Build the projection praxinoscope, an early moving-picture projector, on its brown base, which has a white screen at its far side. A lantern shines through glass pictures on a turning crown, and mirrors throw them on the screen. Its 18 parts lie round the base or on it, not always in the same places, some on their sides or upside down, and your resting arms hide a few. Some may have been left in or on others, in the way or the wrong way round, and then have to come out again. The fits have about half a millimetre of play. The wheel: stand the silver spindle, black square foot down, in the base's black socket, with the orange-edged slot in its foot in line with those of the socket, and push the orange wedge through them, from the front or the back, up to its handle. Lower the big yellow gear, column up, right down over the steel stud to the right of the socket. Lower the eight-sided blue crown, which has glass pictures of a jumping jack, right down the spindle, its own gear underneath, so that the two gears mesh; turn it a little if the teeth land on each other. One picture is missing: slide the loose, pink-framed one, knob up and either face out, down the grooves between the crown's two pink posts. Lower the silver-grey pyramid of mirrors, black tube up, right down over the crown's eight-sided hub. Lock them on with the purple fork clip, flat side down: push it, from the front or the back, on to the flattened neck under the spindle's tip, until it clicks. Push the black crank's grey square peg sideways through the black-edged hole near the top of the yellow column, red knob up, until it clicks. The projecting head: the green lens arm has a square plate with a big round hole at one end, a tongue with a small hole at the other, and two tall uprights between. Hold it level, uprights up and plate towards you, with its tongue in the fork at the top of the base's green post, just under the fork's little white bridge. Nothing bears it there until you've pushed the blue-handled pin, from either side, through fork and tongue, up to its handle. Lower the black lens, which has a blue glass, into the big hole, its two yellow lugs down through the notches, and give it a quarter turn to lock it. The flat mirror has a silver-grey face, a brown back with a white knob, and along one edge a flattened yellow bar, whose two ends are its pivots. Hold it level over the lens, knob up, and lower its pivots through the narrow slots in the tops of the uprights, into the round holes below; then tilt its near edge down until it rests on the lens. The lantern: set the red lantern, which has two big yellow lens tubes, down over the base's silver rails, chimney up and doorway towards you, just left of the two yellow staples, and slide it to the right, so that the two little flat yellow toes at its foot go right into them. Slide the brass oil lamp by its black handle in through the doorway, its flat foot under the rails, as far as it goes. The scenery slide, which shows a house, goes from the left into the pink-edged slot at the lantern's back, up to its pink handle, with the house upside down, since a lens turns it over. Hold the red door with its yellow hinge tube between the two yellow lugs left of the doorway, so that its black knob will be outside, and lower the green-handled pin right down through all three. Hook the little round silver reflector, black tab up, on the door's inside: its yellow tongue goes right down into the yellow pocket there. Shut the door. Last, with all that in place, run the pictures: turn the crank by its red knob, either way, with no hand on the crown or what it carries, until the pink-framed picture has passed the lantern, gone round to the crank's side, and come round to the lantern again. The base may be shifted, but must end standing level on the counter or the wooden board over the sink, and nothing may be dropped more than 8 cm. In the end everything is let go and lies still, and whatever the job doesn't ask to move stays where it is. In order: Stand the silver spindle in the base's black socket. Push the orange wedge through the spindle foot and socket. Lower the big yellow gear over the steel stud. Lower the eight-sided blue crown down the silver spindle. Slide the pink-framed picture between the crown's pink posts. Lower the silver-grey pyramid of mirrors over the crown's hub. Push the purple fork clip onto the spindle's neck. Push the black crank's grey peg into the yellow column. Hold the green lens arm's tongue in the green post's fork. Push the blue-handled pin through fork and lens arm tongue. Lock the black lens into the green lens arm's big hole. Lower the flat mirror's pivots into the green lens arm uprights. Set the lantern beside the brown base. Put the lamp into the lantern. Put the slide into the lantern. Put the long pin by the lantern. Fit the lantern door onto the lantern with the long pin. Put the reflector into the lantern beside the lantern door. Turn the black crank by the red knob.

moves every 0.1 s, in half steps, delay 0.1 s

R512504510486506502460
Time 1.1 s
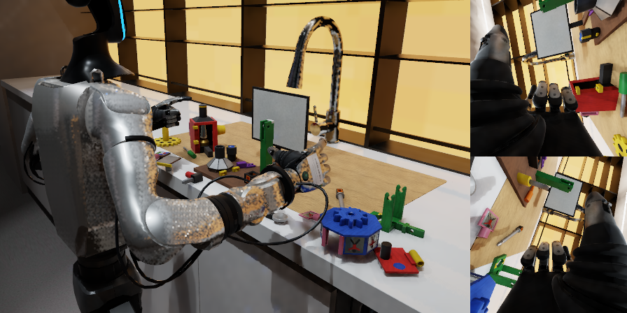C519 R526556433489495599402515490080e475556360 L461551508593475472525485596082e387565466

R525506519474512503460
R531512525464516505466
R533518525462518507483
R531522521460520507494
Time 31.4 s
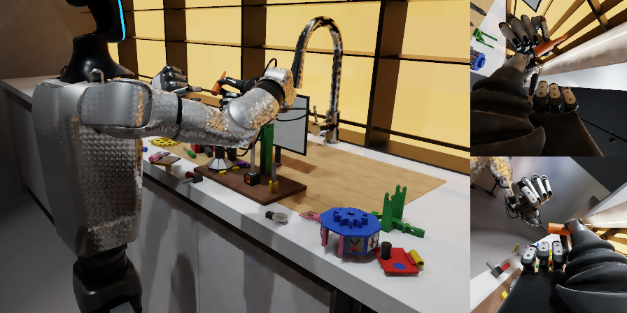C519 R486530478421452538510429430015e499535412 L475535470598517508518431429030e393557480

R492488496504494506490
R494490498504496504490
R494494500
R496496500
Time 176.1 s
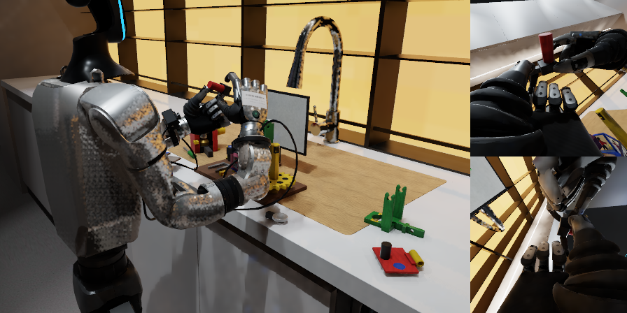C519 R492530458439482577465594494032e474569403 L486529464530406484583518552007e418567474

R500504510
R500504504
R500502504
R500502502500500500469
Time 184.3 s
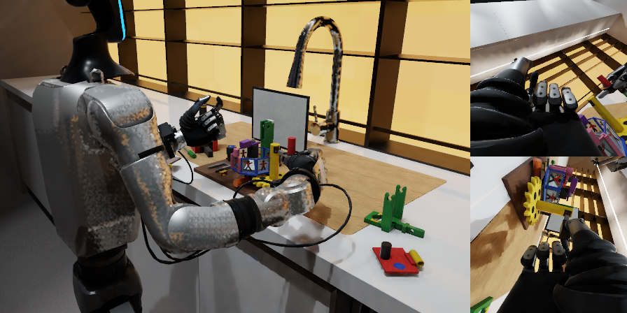C519 R525562443456496590410505456019e479566378 L484536465530406484583518552016e414569473

hold
hold
R498500504
R498500504502500502490
R498500504
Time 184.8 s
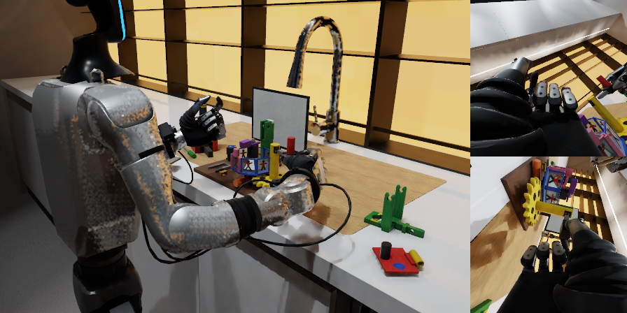C519 R524562444455496589411505455019e479566378 L484536465530406484583518552016e414569473

R498498504
R498498504
R498498504
R496498506
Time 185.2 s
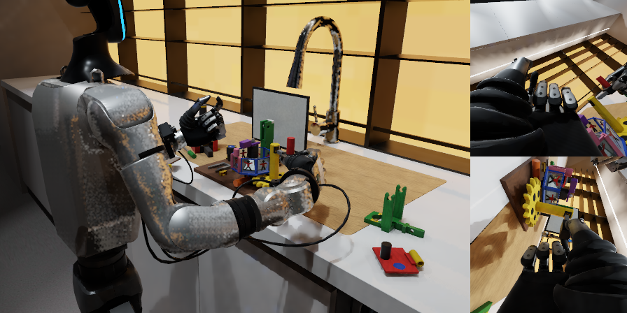C519 R524563444455495589411505455019e479566378 L484536465530406484583518552016e414569473

R496498506
R496498506
R498498504
R496498506
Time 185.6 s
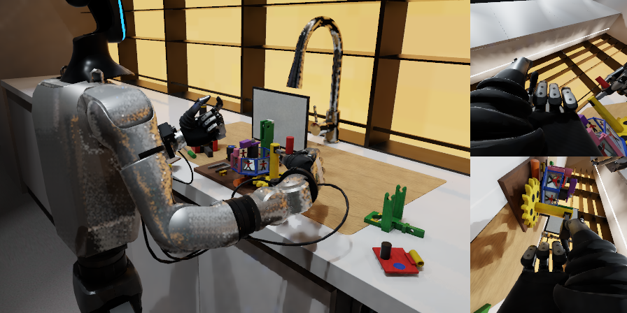C519 R524562445455495589411504455019e479566378 L484536465530406484583518552016e414569473

R496498508
R494500510
R494500512
R492500514
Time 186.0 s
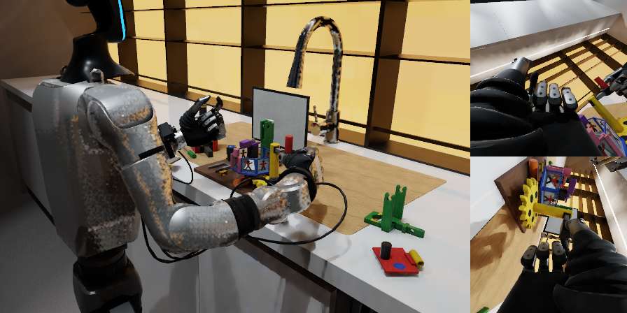C519 R523562446455494589411504455019e479566379 L484536465530406484583518552016e414569473

R491500516
R490500514
R491500516
R491500516
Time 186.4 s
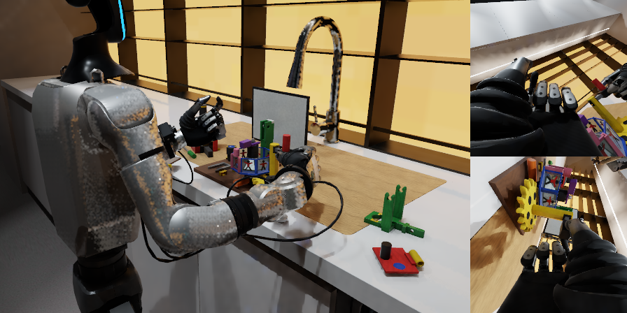C519 R522562448456494589410504456019e479567379 L484536465530406484583518552016e414569473

R491500516
R491500516
R489500518
R491500516
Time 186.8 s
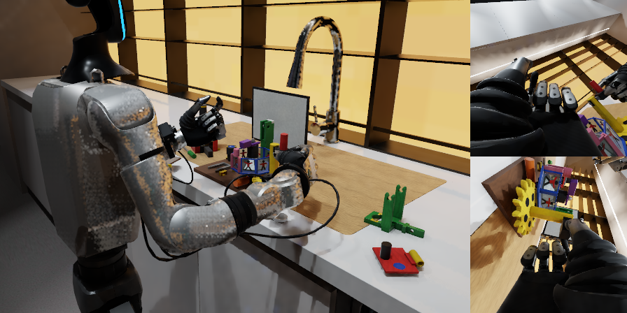C519 R521562450456494589410504456019e478567380 L484536465530406484583518552016e414569473

R490500514
R492500512
R494500508
R494500506
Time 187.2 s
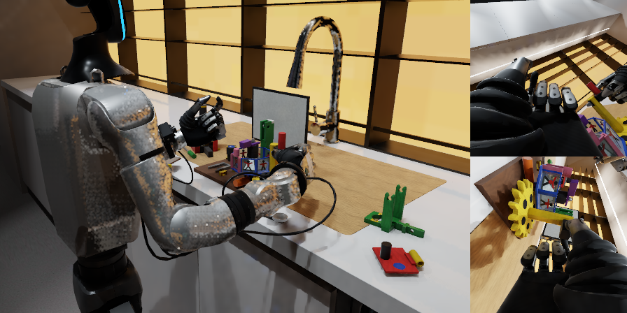C519 R521562452456494590410504456019e478567381 L484536465530406484583518552016e414569473

R500500500500500500490
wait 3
R500500500500500500515
R500500500500500500515
R500500500500500500510
hold
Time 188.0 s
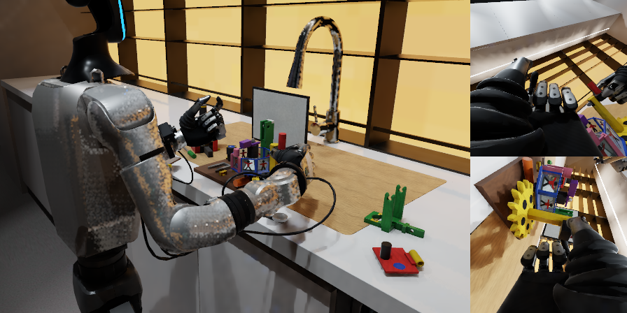C519 R520562452456494589410504456025e478567381 L484536465530406484583518552016e414569473

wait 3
R502500496
R506500492
R509502484
R511502478
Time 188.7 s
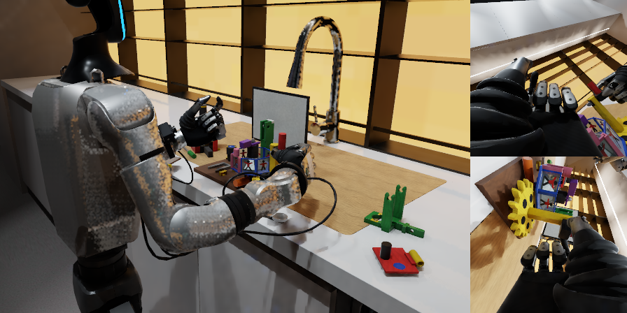C519 R521562451456494590410504456026e478567381 L484536465530406485583518552016e414569473

R509500482
R509500482
R509502482
R509500480
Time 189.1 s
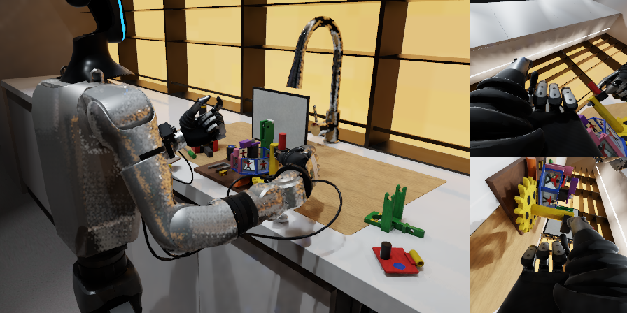C519 R523562449456494589410504456026e479567380 L484536465530406485583518552016e414569473

R507502480
R509502480
R507502484
R506502488
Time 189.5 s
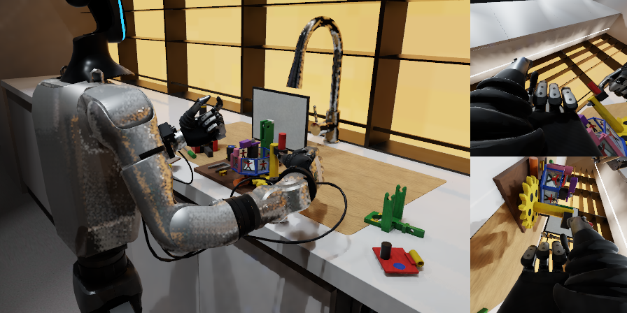C519 R524563446456494589410504456026e479566379 L484536465530406485583518552016e414569473

R502500494
R502500494
R502500494
R500500494
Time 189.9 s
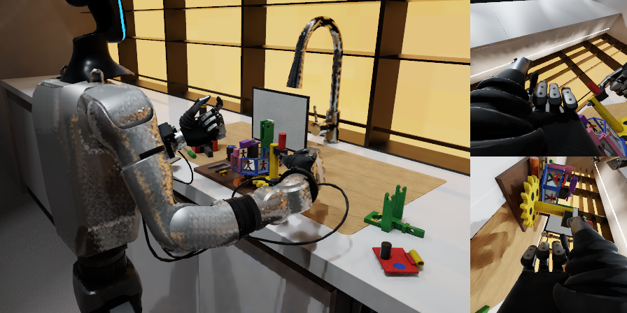C519 R524563446456494589410504456026e479566379 L484536465530406485583518552016e414569473

hold
hold
hold
hold
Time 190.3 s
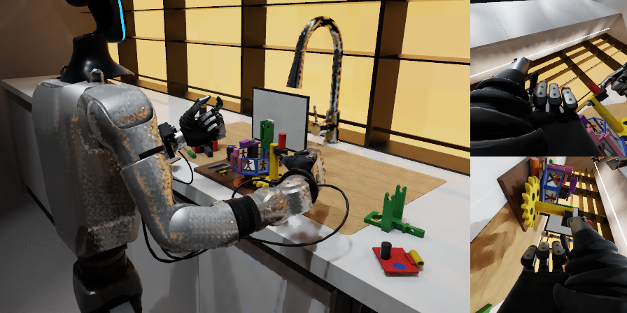C519 R524563445456494590410504456026e479566379 L484536465530406485583518552016e413569472

Le489516478
Le480530453
L500494500e478536435
L500490500506500498500e484532431
Le487530422
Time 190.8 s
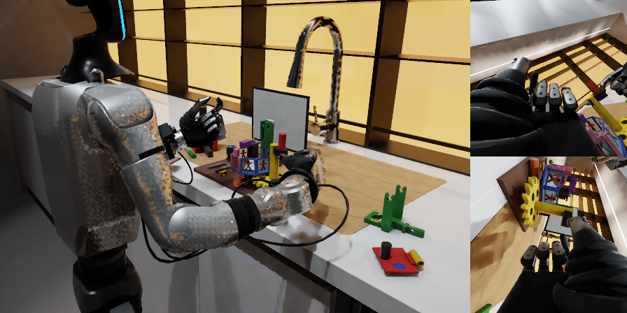C519 R524563445456494590410504456026e479566378 L484535465530406484584518552016e411573464

L500504502e489524424
L500506504
L500508504
L498508502
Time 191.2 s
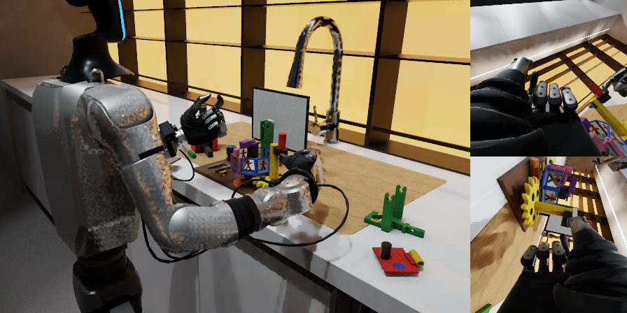C519 R524563445456494590410504456026e479566378 L484535465529406483584516552016e410576457

L498508502
L498504502
hold
hold
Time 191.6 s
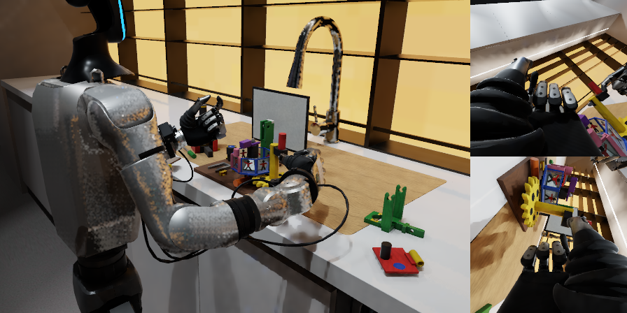C519 R524563445456494590410504456026e479566378 L484536465530406484583517552016e409576455

hold
hold
hold
R515504481496512500500 L487502522506494504500
R527506461492522502500 L474506545512488508500
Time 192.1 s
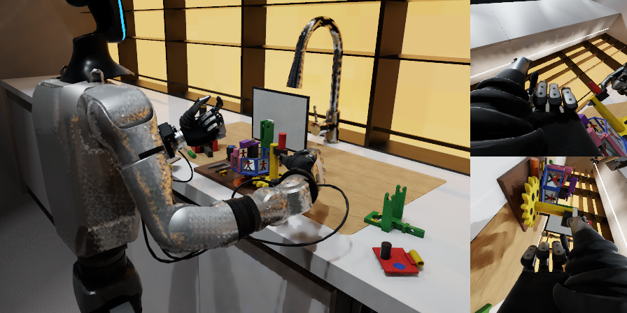C519 R525563445457494590410504457026e479566378 L483536466530406483583517553016e408576455

R536508451490530504500 L462506563518482511500
R538506453490532504500 L458506569518478513500
R533506463492526502500 L466502559516480511500
R535508461490530502500 L464500561516478511500
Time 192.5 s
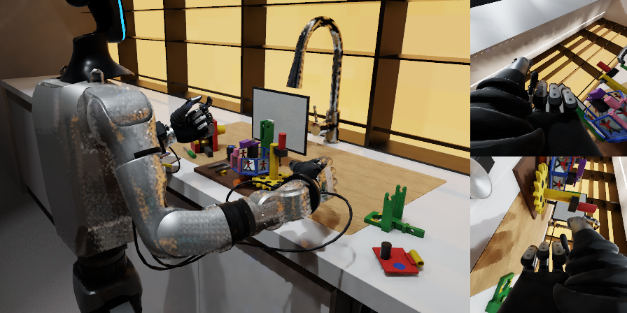C519 R530564437472498596404500472026e476566374 L477537475540411476576517563016e401574460

R538510455488536502500 L462502567521474515500
R527508465490526502500 L472500551514480512500
R529508467490528502500 L472498551516480511500
R535512461488534502500 L468500557520476513500
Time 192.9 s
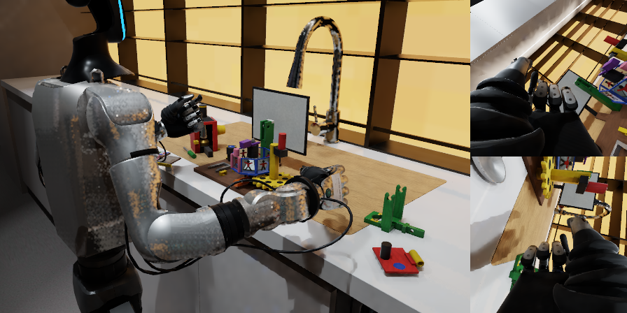C519 R535565430489502599401497489026e474565371 L472538484550418472566515573016e394570464

R540514455484540505500 L462502567527470519500
R542514455484542505500 L462500569527468517500
R542514455484542505500 L464496567529466517500
R542516455484544505500 L464496567531466519500
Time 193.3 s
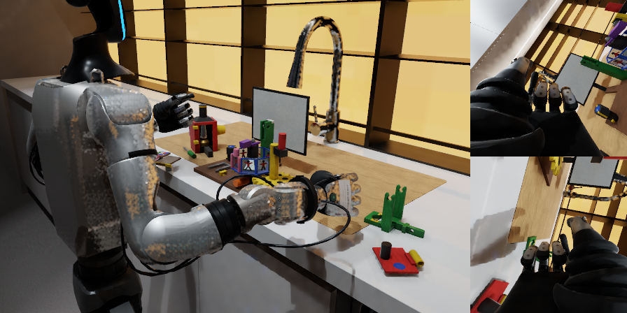C519 R542567424511509599401495512026e473565370 L466539493563428469554511584016e389566467

R543518459484544505500 L464494565531466519500
R543516463484544505500 L464494565531466519500
R545514466484542505500 L464494563531466517500
R543516468484540505500 L466494561531466517500
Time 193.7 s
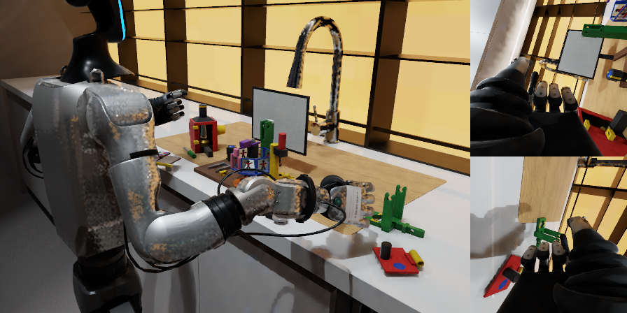C519 R550569417535518592407494537026e474566372 L461539502576442470537501593016e386562469

R529514479488528504500 L474492545522476511500
R525520483488526504500 L477490539520478511500
R526518487488526504500 L477490537518478509500
R526516489488526504500 L477490537520478511500
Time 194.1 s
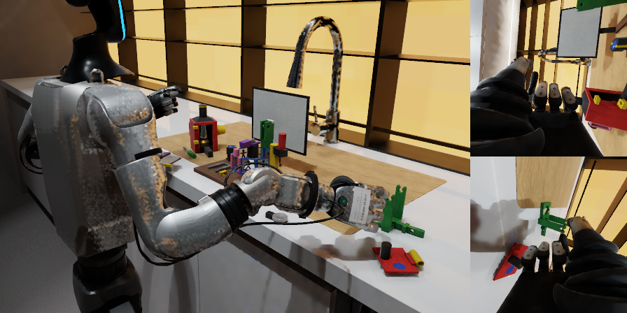C519 R555570414550523583415494553026e477566376 L458539508584453473526492596016e384560470

R520516489490518504500 L481492531514484508500
R516516493490514502500 L483492529514484508500
R514514496492512502500 L483492529514484506500
R516510499492512502500 L483490527514484508500
